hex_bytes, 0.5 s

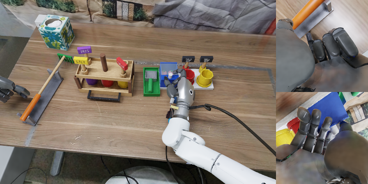R 137 700 533, -52 -2 85, 85 -13 51, 31, tips -72 142 235, -73 184 233, -92 134 186, -105 129 162, -108 128 139. L -454 706 438, 70 62 -35, -60 78 17, 40, tips -74 136 220, -73 188 220, -36 153 135, -15 153 131, 1 157 123. Camera 786, 0 84 54, 100 0 0

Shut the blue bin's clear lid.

8B28107A97F87CC83D9EC8057F280580380E8058008008008008008008008008008008008008008008008E3800800800800800800800800800800800800800800800
